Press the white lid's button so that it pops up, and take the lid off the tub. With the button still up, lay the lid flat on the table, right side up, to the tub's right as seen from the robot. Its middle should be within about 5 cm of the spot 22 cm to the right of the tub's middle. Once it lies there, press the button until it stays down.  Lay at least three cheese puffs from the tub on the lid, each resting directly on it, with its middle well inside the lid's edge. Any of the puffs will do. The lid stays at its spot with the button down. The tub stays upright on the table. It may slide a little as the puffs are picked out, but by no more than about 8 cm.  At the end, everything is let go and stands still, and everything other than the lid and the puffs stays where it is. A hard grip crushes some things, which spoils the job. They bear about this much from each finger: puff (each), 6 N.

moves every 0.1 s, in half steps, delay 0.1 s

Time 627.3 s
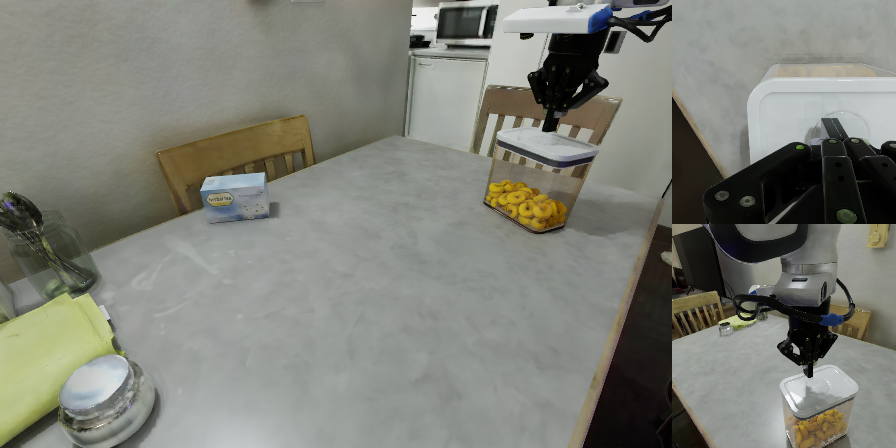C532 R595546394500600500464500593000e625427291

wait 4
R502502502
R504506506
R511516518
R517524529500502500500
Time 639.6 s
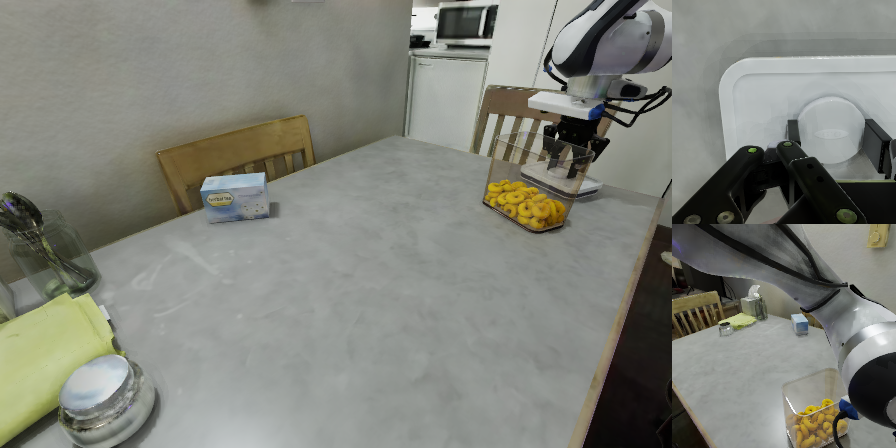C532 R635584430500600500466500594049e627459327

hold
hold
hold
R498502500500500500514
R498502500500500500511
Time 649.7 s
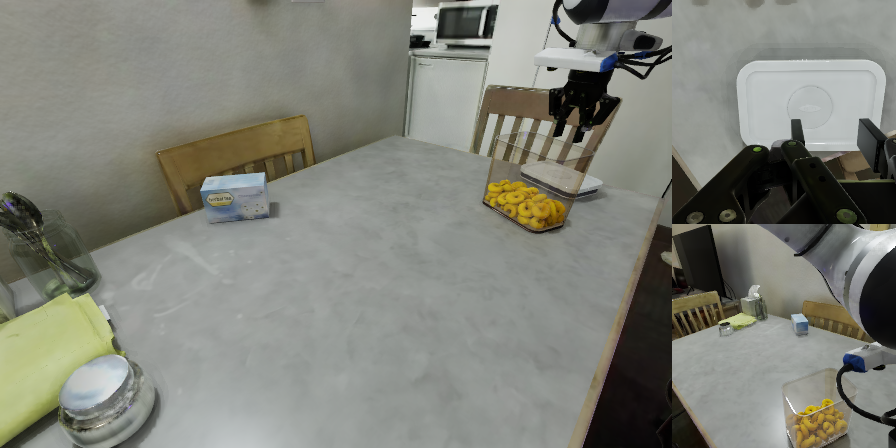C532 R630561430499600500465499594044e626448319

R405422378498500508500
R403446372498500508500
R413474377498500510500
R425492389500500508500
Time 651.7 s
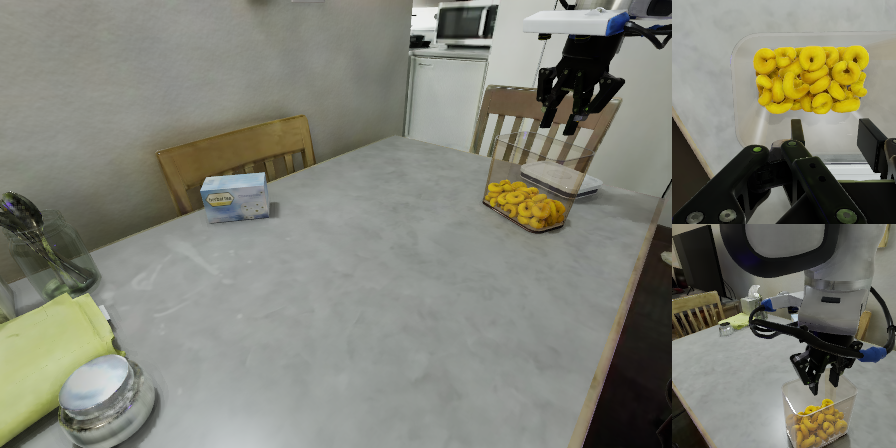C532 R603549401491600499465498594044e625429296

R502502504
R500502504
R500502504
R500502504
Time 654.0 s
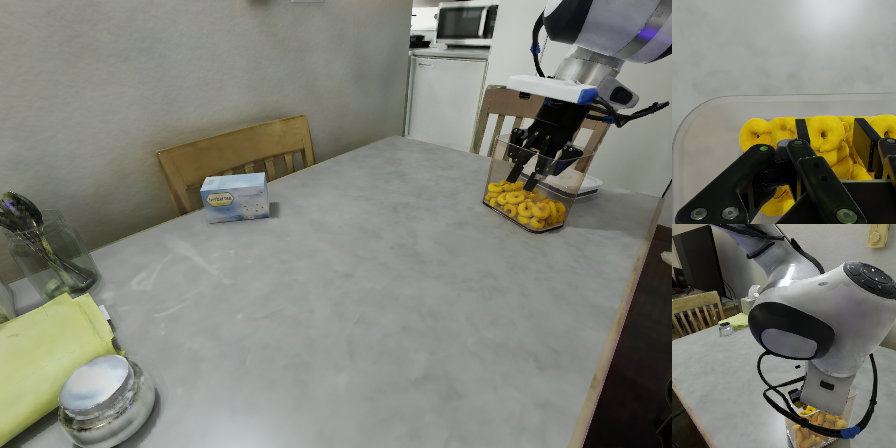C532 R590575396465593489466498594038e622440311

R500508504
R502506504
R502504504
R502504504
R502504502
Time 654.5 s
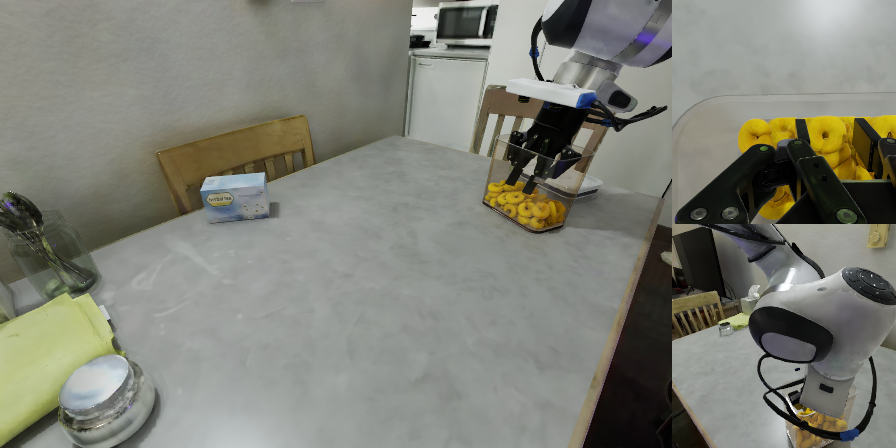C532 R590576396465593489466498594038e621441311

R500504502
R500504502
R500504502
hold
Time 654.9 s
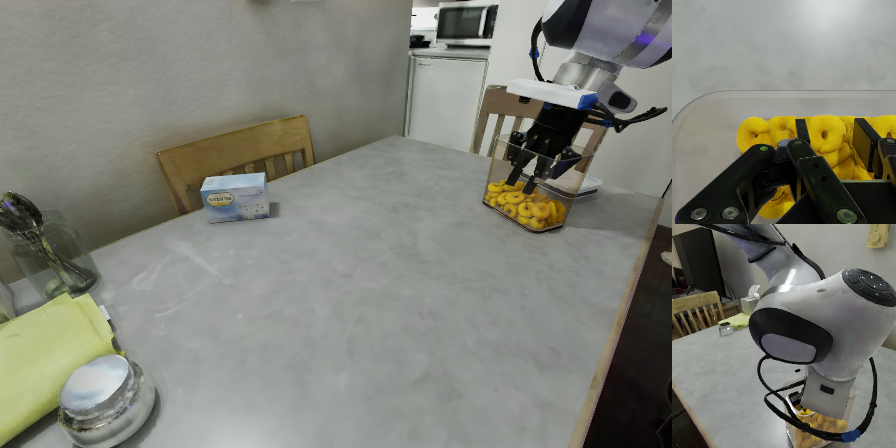C532 R590576397465593489464497593038e621441311

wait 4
R498504502
R496508500
R496514498
R494520498
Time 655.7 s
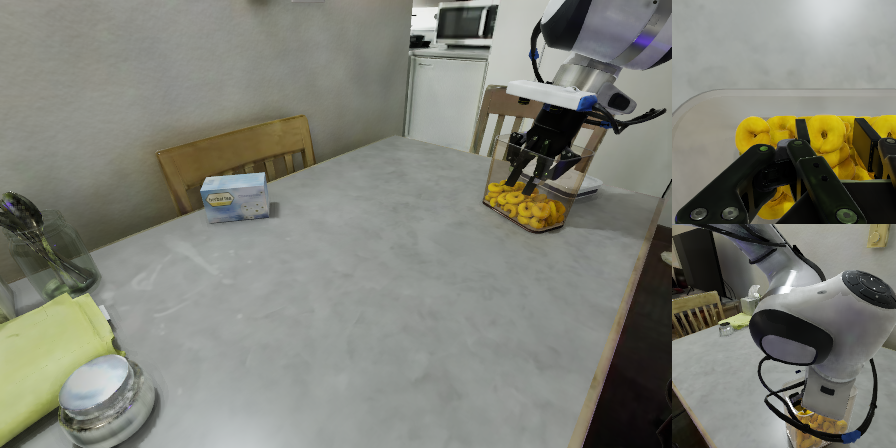C532 R590577397465593489464497593038e621441312

R494520500
R494520500
R496518500
R498516500
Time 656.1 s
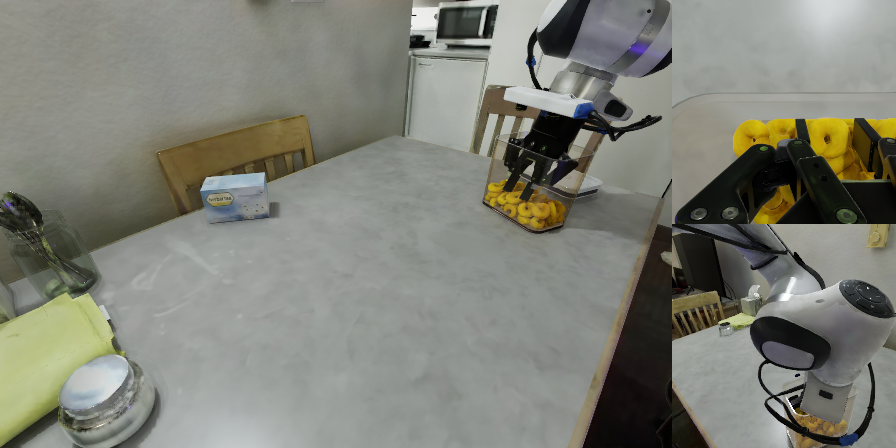C532 R590580396465593489464497593038e621443313

R498510500
R498506500
R498504498
R498504498
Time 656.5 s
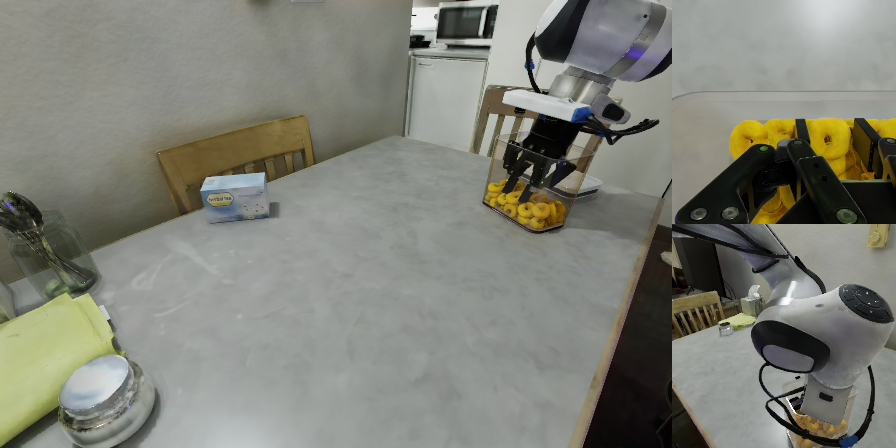C532 R590581397465593490464497593038e620443313

R498504498
R498504498
R498504498
R498504498
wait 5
R502500498498500500495
R502500498498500500495
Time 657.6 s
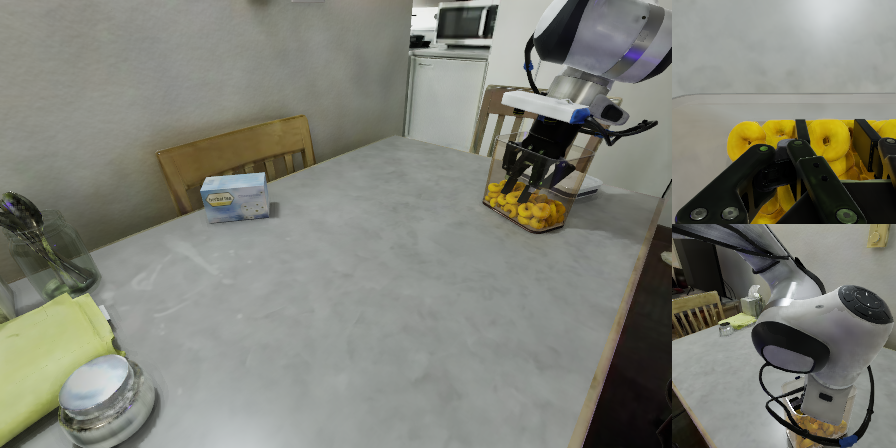C532 R589581397465593490464497593038e620444314

hold
hold
hold
hold
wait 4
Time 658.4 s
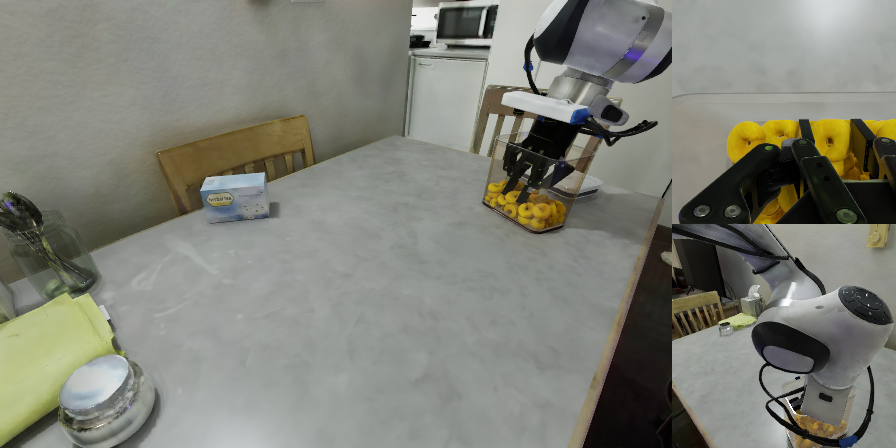C532 R589582396465593489464497593033e620444314

R502496500
R504490502
R506478502
R508464504
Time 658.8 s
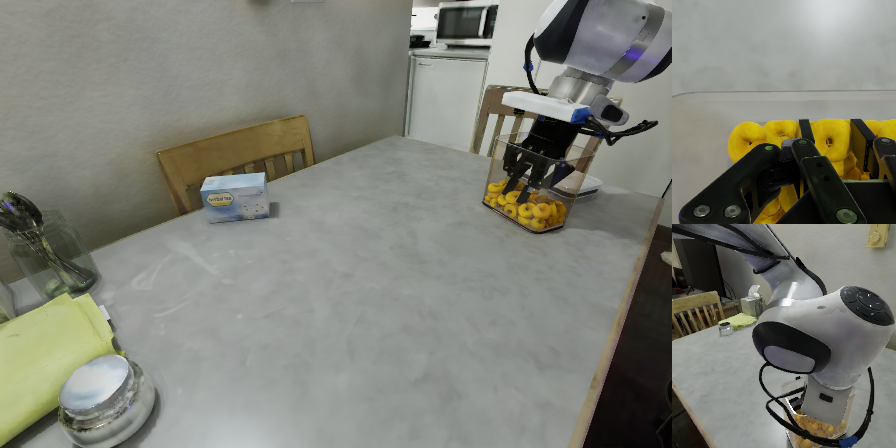C532 R589581396465593488464498593033e620444314

R510444508
R510426510
R510420510
R510422508
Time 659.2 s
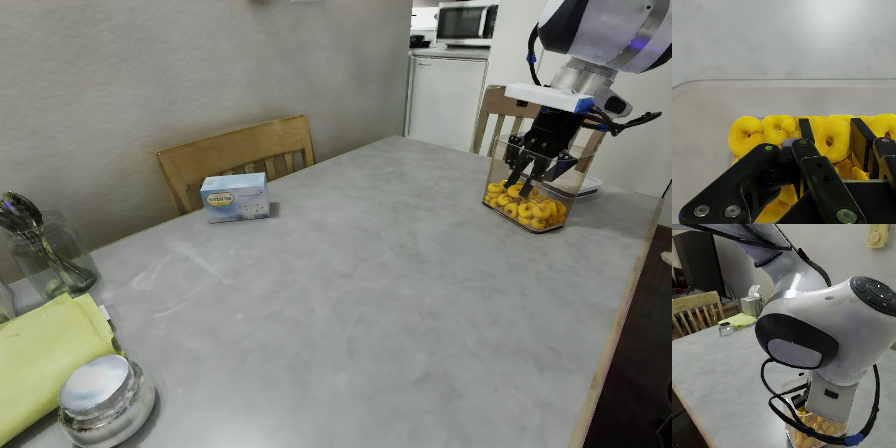C532 R590577398464593488464498593033e621442313

R508438502
R508452500
R506468496
R506478496
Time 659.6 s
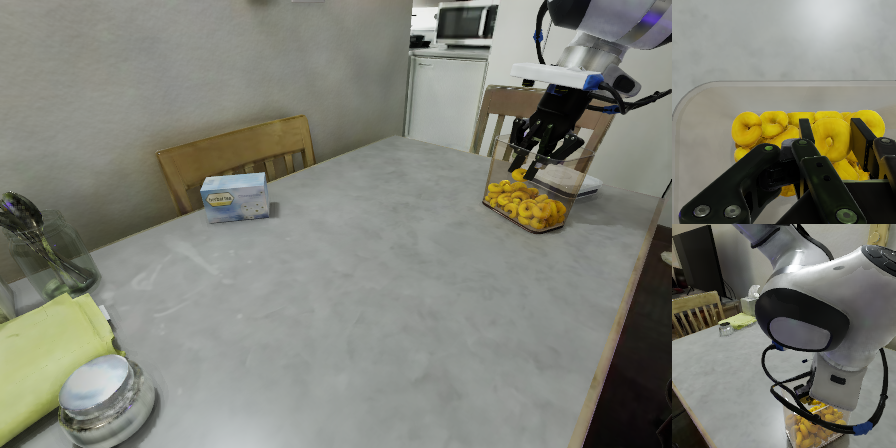C532 R591570399464592488463497593033e622440310

R504482496
R504484496
R504484496
R504484496
R504484496
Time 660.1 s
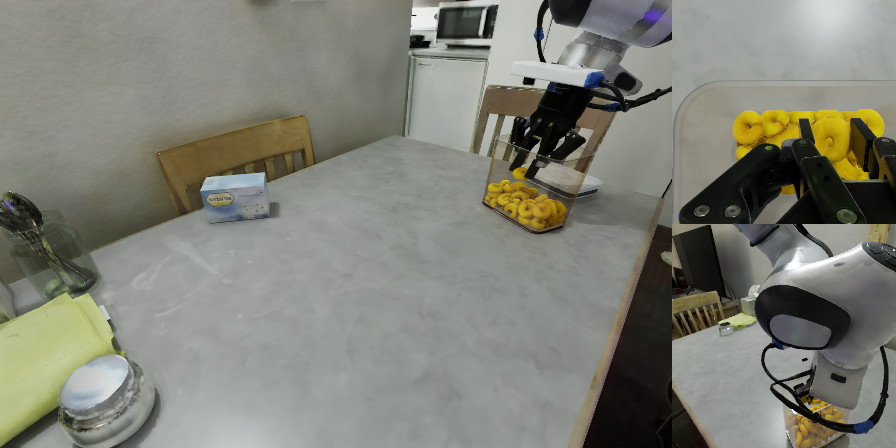C532 R591569399464593488464498593033e623439310

R502486496
R502492494
R502498492
R502502492
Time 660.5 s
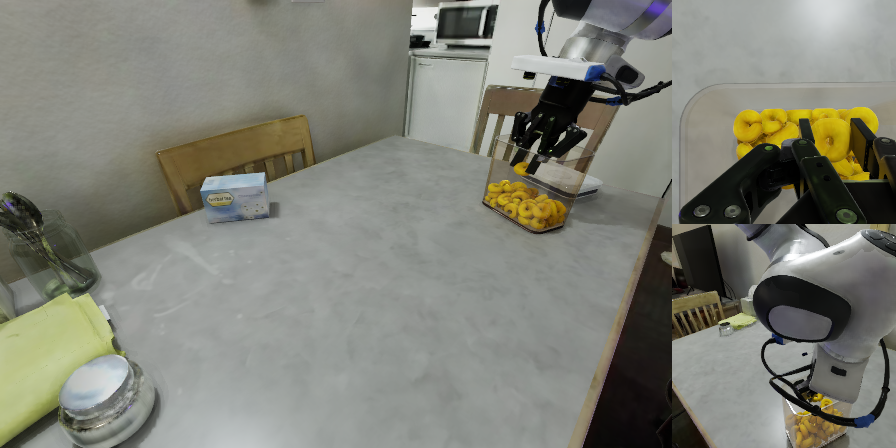C532 R591567399465593489464498593033e623438309

R502504496
hold
hold
hold
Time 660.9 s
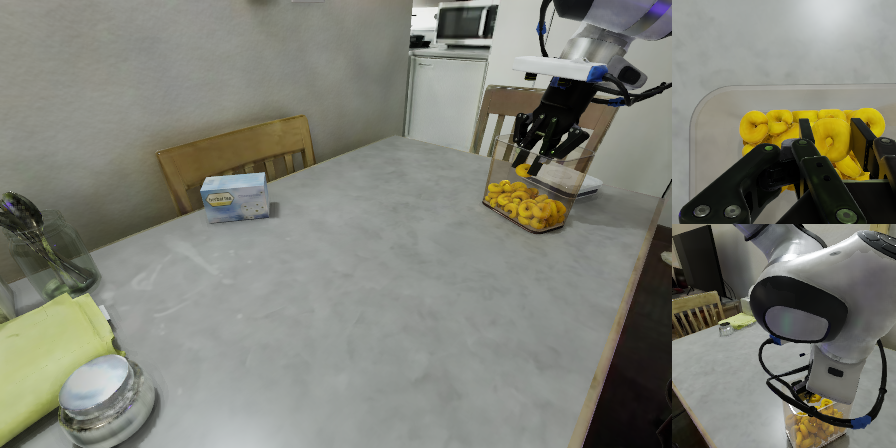C532 R592567398465593489464498593033e623438308

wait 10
R498496502
R500490502
R500472504
R502454506
R502428508
R504410506
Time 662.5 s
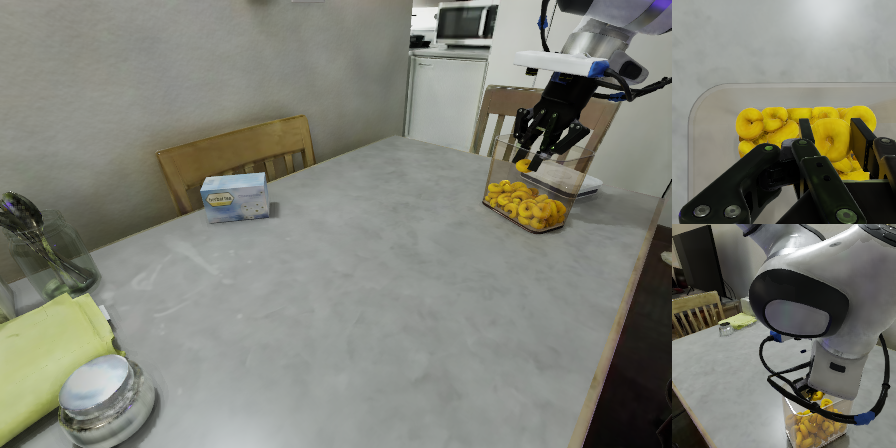C532 R592564399466593490464497593033e623437307

R510388508
R516374511498500498500
R553386526500502490500
R588404538503504482500
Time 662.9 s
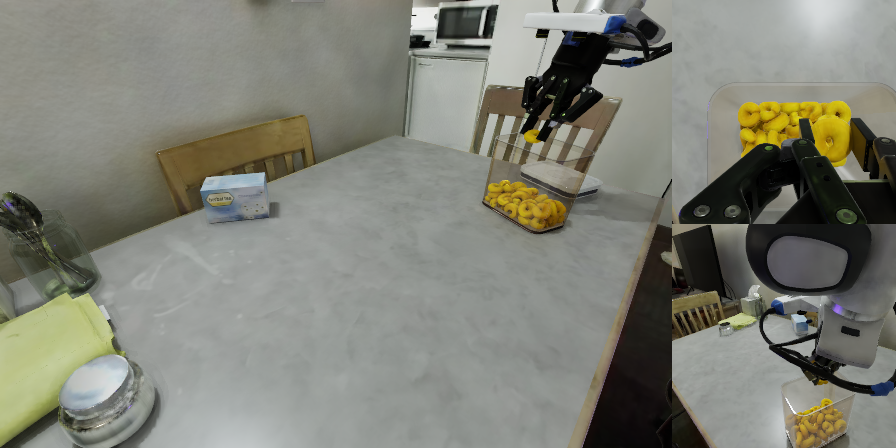C532 R594549402466594491463495593033e626433302

R624446551505504476500
R649480560505504470500
R655518562505504470500
R653544566505506470500
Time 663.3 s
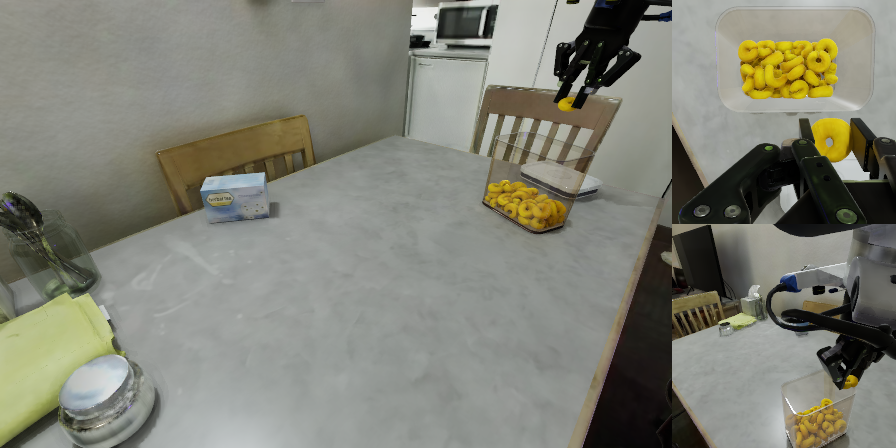C532 R613539410478598497464495593033e628431300

R633580567505504474500
R615610563505502478500
R582634553503500486500
R560648542500498492500
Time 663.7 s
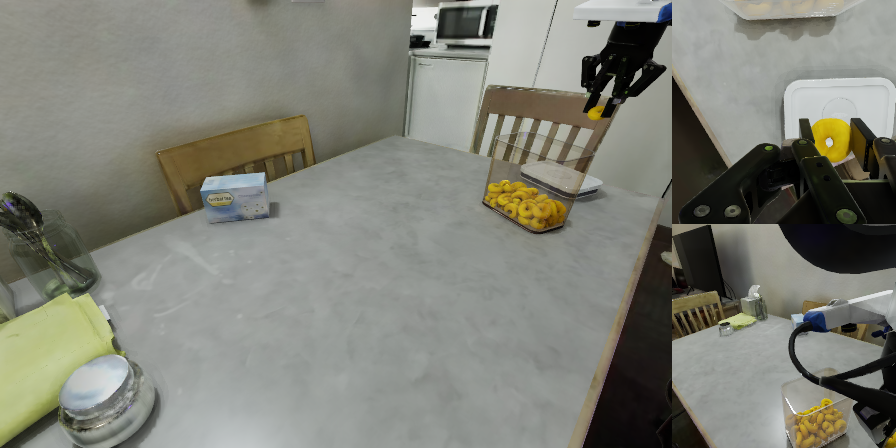C532 R633548417491600501467496594033e629435306

R541640534
R527630531
R515608529
R507590526
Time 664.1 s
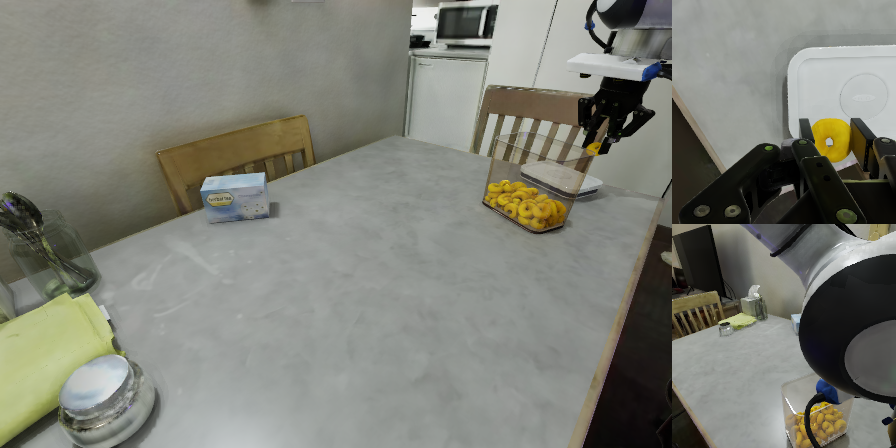C532 R640568419496600501467498594033e628443315

R501570524500498506500
R497556520502498506500
R495542518502498506500
R495534514500498506500
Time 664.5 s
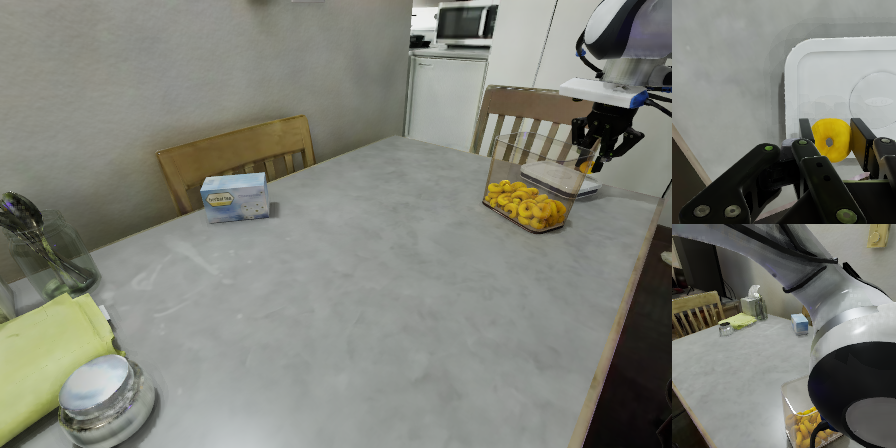C532 R642577420497600501466498594033e627449320

R494526512500498506500
R497518514500498508500
R496516512500498508500
R496514512500498508500
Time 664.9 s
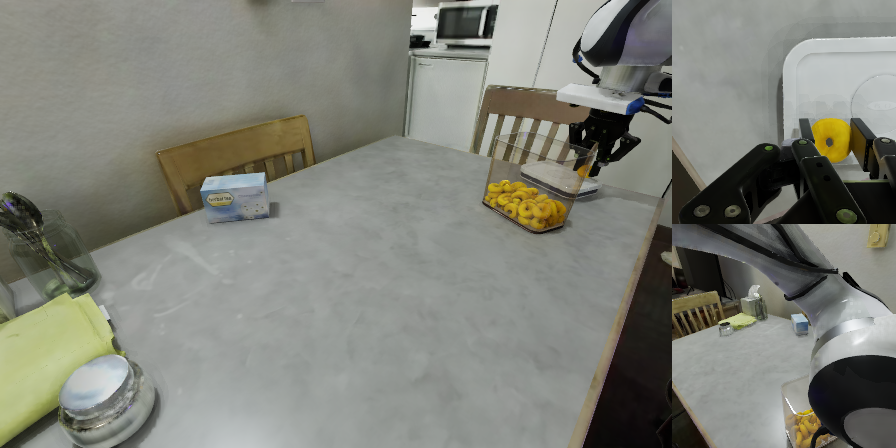C532 R641579421497600501466498594033e627450321

R496514510500500506500
R494514510500500506500
R496512510
R498510508
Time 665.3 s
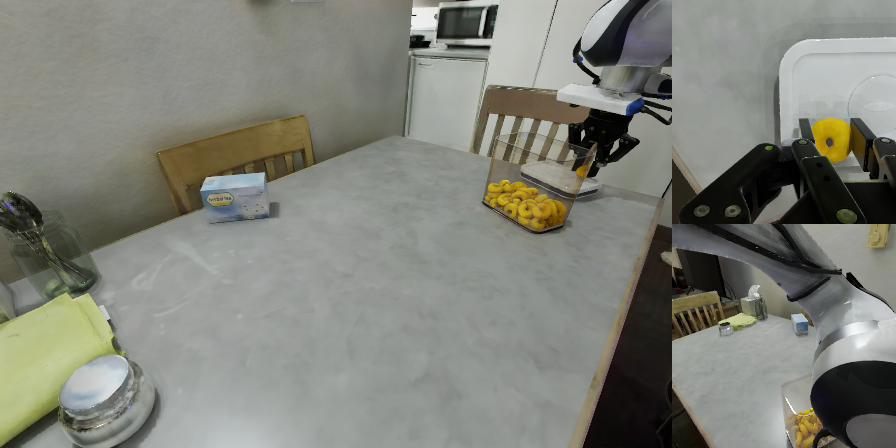C532 R641580421495600501466497594033e627451322

R500506504
hold
hold
R498496498
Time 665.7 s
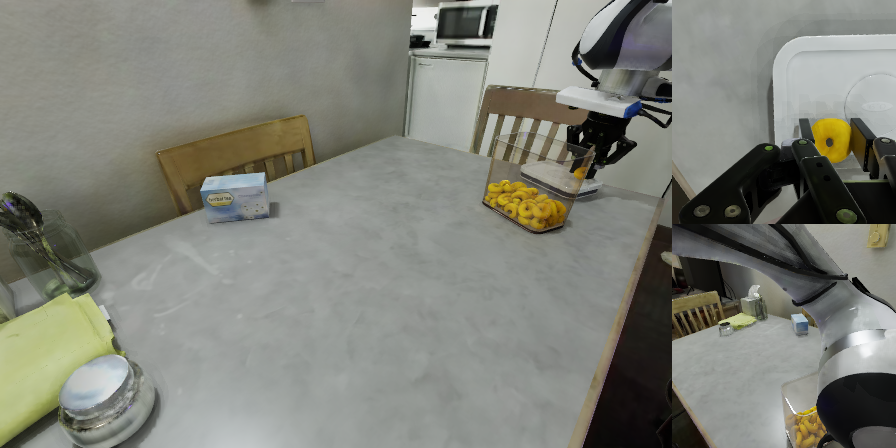C532 R641581422494600502466496594033e628452323

R498496496
R498498496
R500498496
R500498496
R500498496
R500498496
R500498496498500500505
R500498496498500500505
R500498496
hold
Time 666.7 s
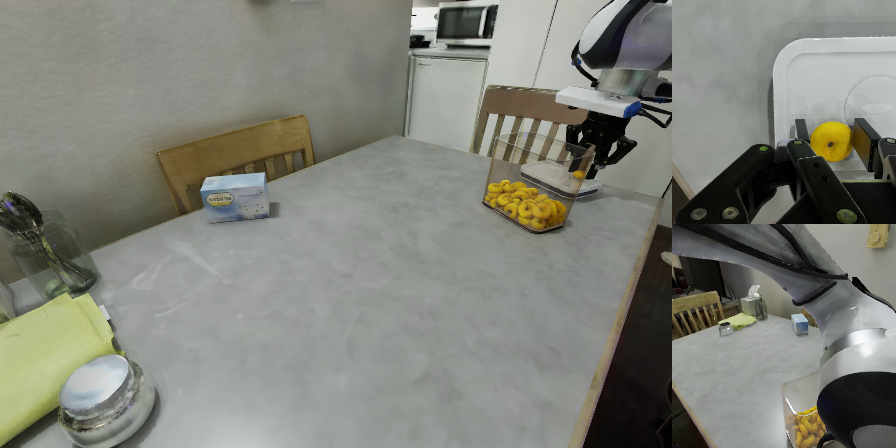C532 R641581422494600501466497594038e628452323

hold
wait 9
R500494500
R500488500
R500470500
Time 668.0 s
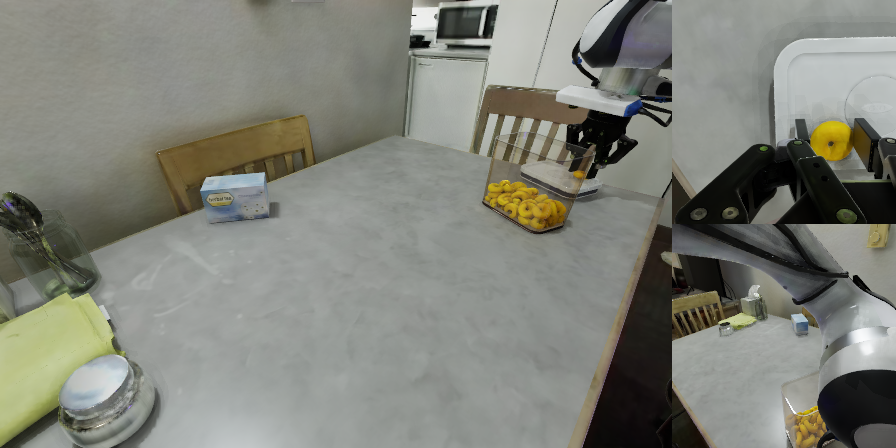C532 R641581422493600501466497594038e628452323

R500454500
R492430496500508498500
R486412493500516496500
R465394483500532494500
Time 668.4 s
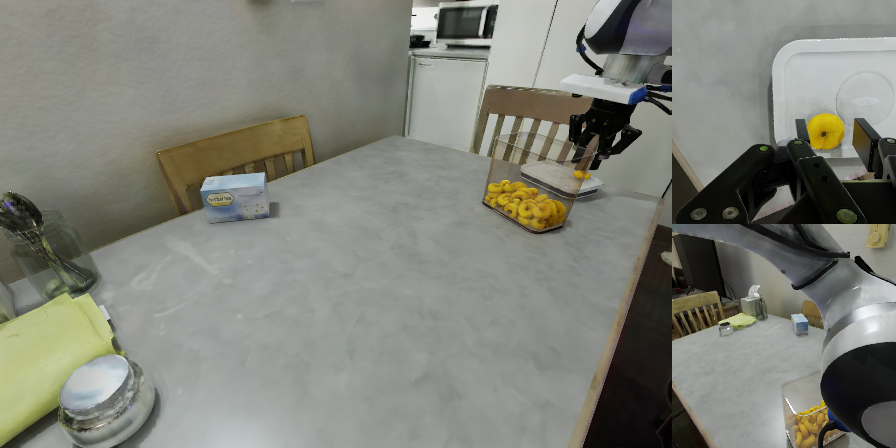C532 R641574423493600501467497594038e628449320

R447384472498544492500
R416386455500550494500
R394392444504552496500
R379422435508542500500
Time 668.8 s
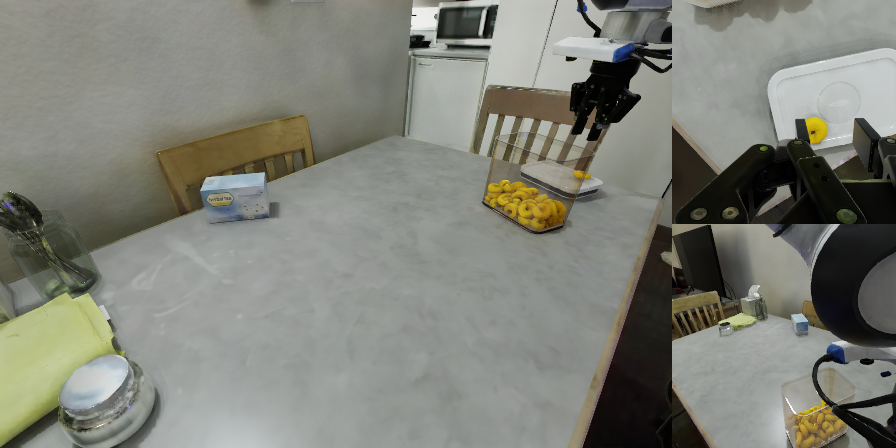C532 R632557422495600502487497599038e624441312

R375448429510534504500
R389476435512522506500
R406496444514516505500
R428506455514510503500
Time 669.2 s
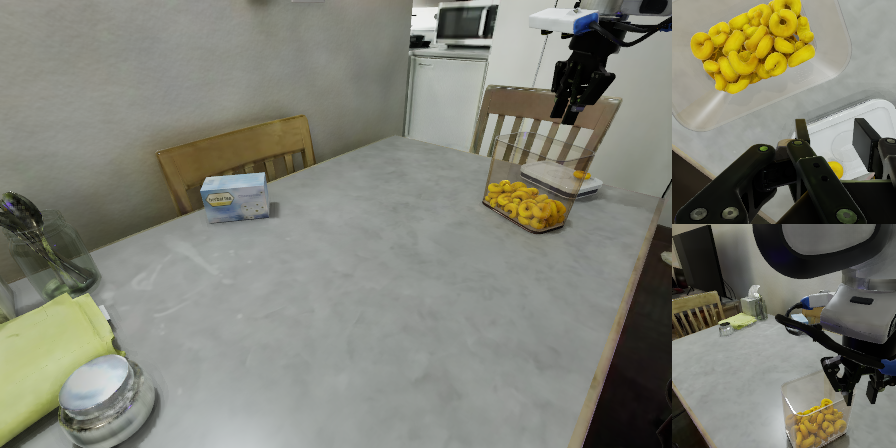C532 R611547413494600507503494600038e621433301

R442510464514506503500
R461508476512504502500
R471504483510504502500
R484500491508504500500
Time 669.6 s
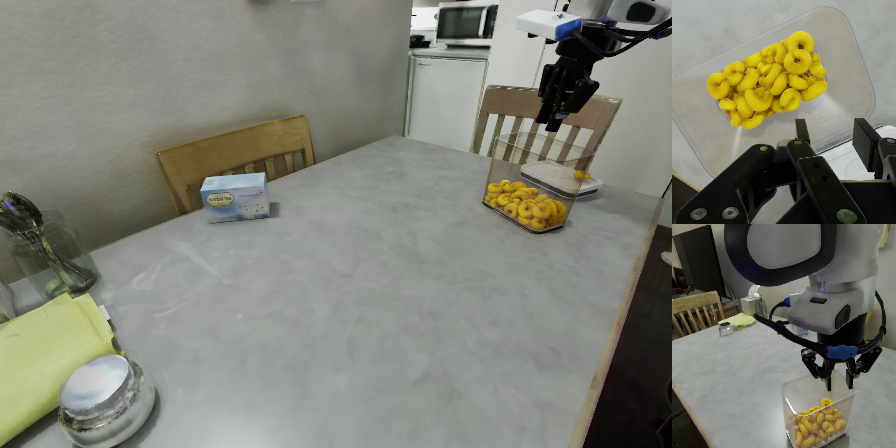C532 R602549408492599511505490599038e620431296

R492498494508502500500
R496498498506502500500
R498498498506502500500
R496500500506502500500
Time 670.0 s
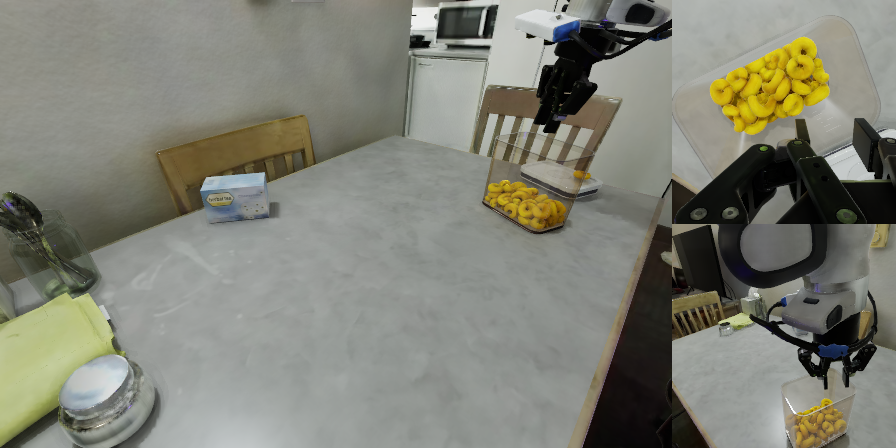C532 R601549408492599512506489599038e620430295

R496500500506502500500
hold
hold
hold
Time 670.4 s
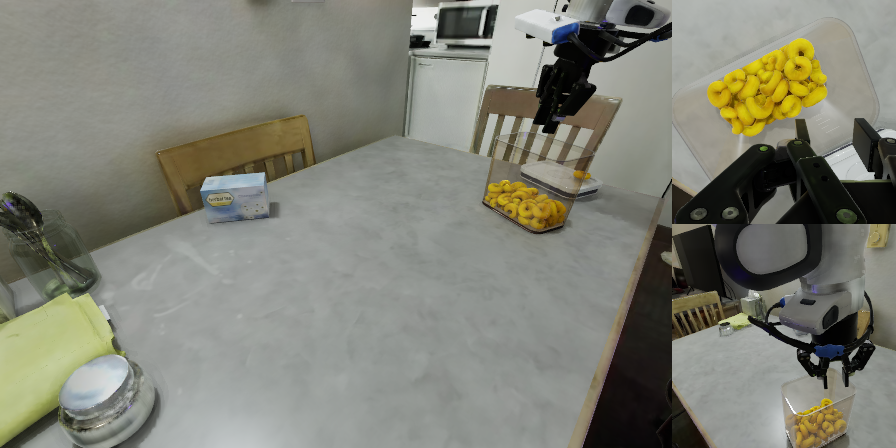C532 R601549408492599514507487599038e620430295

hold
hold
hold
hold
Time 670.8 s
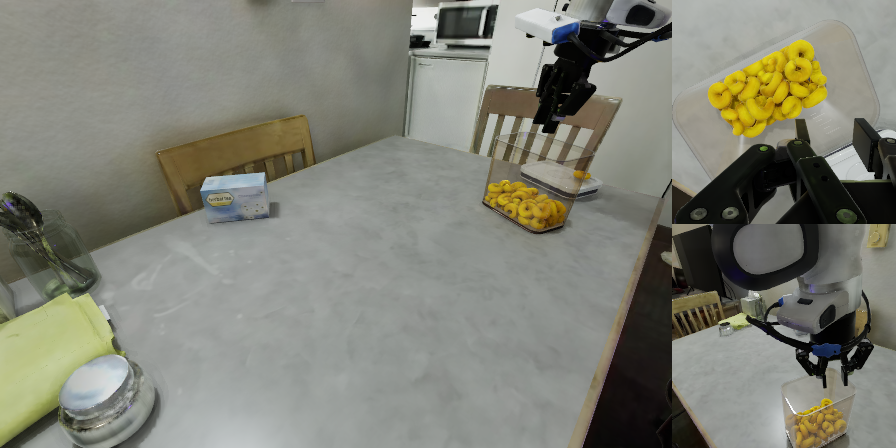C532 R601549407492599515507486599038e621429294

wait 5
R498502500500500502500
R496502500502498504500
R490504496506498512500
R484506493509498518500
R475510487513496527500
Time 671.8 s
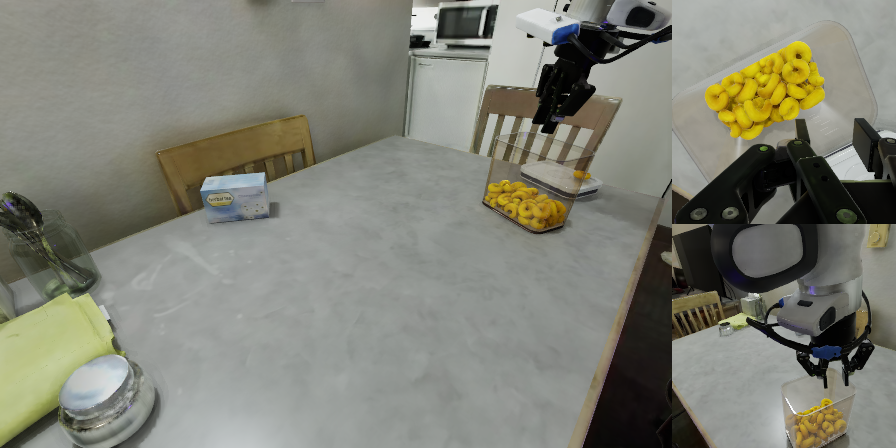C532 R600549408490598516507485599038e621429294

R469512483515494535500
R467532481518492537500
R467552483517494535500
R476576491513494523500
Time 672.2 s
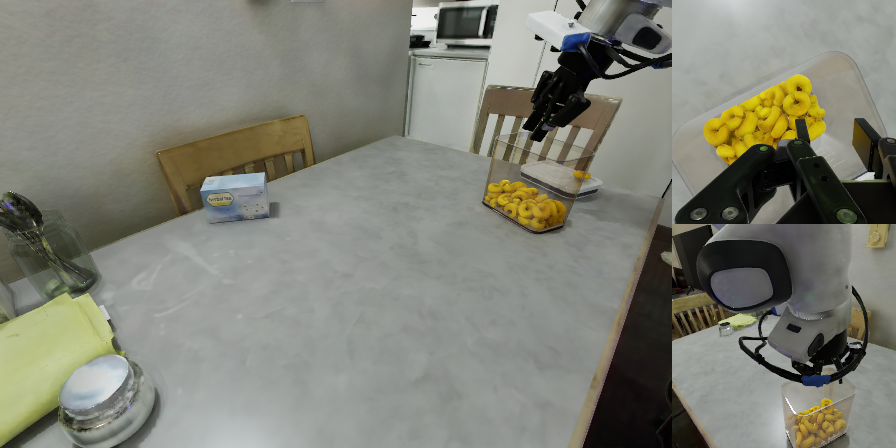C532 R595553406473593523509479597038e622429295

R484594501508496512500
R488598510
R491598516
R489582522
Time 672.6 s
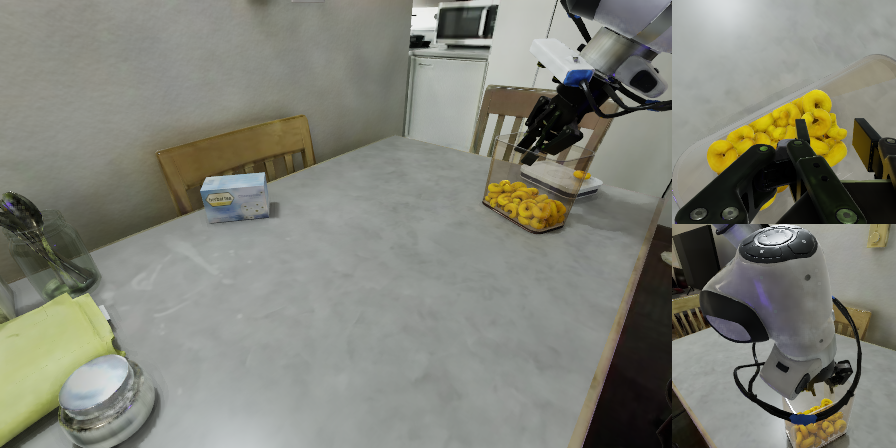C532 R592564403465590526510476597038e621432299

R491568526
R493550528
R495536526
R497524524
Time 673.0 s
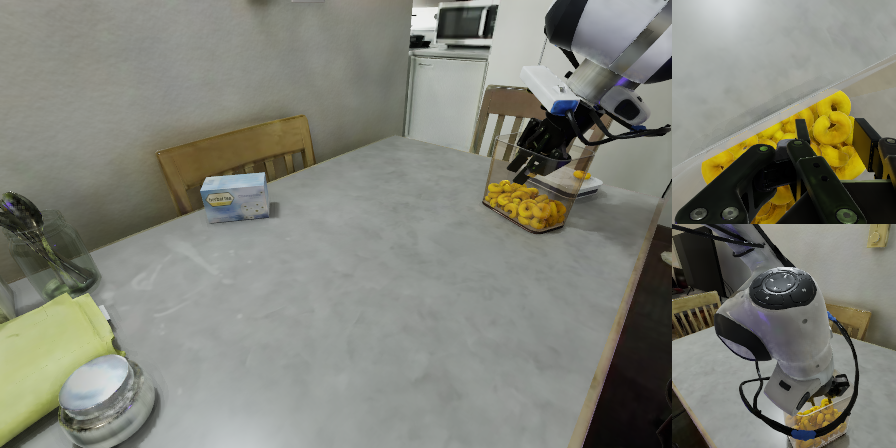C532 R591573404466590525509476597038e619436305

R497516520
R497512518
R497510516
R499510516
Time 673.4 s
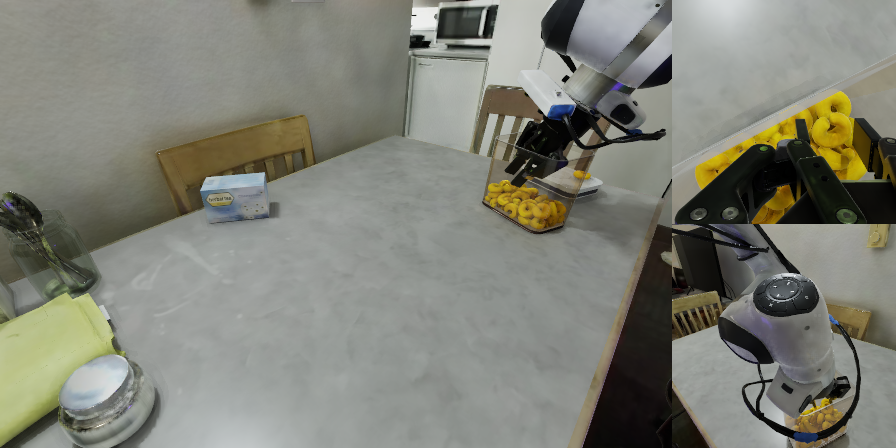C532 R591574405466590525509476597038e619438306

R499510516
R499510514
R500510510
R500506506
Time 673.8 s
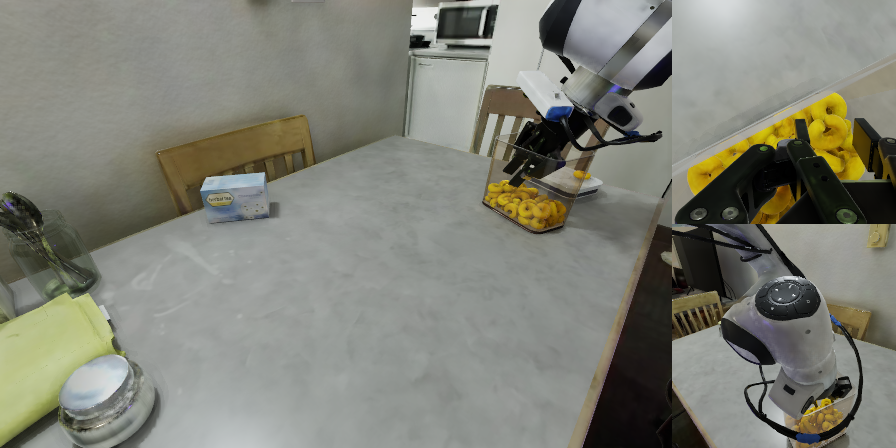C532 R591575406465590526509475596038e618438307

hold
hold
R500496500
R500496498
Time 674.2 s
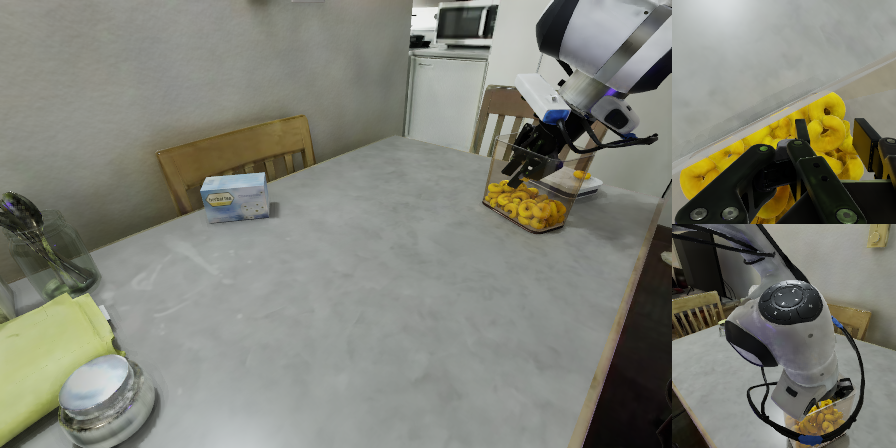C532 R590576407465590527509475596038e618439308

R502496498
R502498496
R502498496
R502498496
R502498496
R502498496
R500502498
R498506498
R496512500
R494518500
R494522502
R494526504
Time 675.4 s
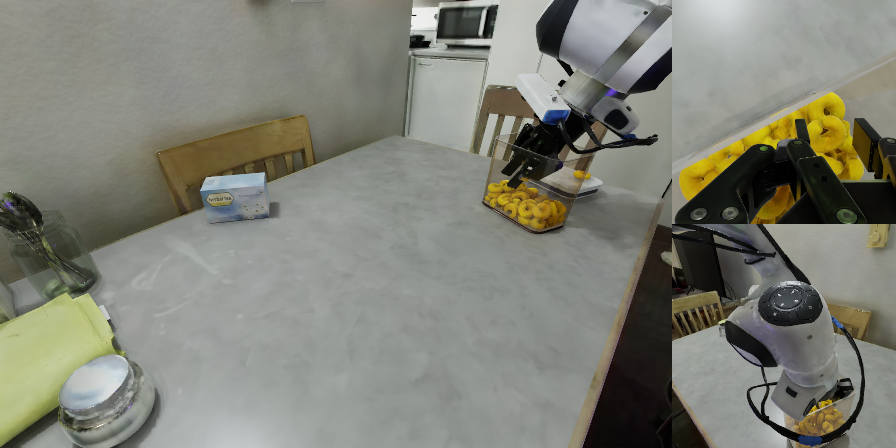C532 R590576407465590527509475596038e618440308

R492526508
R493524512
R493518512
R493514512
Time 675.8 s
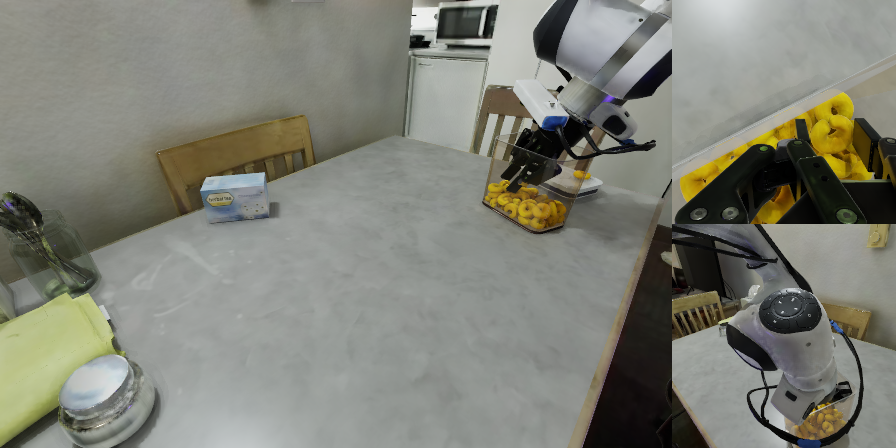C532 R590578406465590526509475596038e617441309

R494510510
R494508510
R494508508
R494508508
R494508508
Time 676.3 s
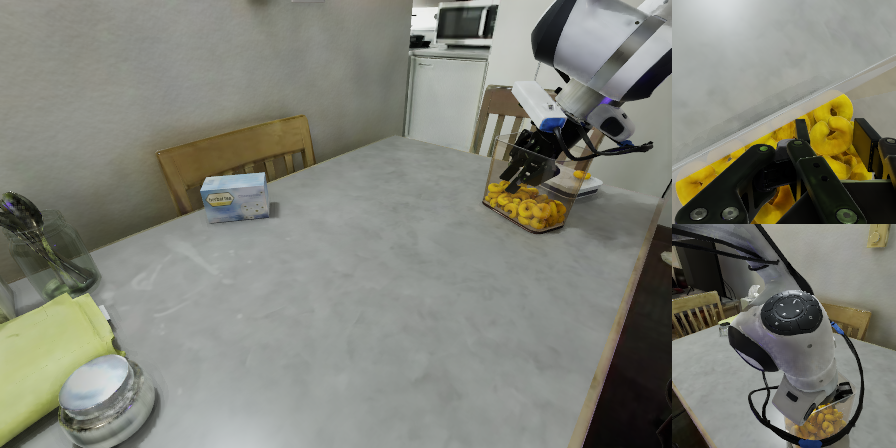C532 R590579407465590527509475596038e617441310

R496508506
R498504504
hold
hold
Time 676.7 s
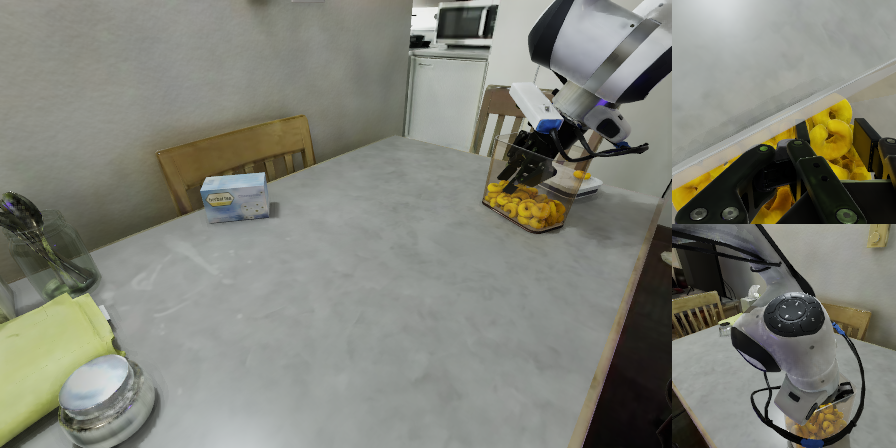C532 R590580408465590527509475596038e617442311

hold
R500502498500500498495
R500502498500500498495
hold
R500504498
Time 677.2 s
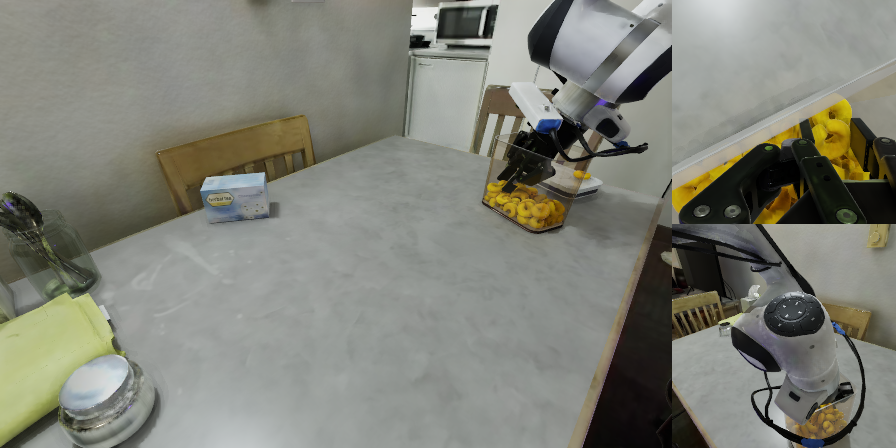C532 R590580408465590527509475596033e617442311

R500504498
R500504498
R500502498
R500502498
R500502498
R500502498
R502498496
R502494494
R504480492
R506466490
